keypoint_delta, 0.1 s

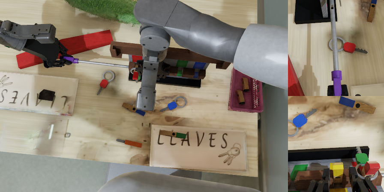R 23 708 259, -1 100 -3, -99 -1 12, 29. L -229 747 325, 70 70 -9, -12 0 -99, 10. Camera 841, 0 96 27, 100 0 0

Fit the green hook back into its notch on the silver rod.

R507488472499501507489498503 L507500498502500510499500491
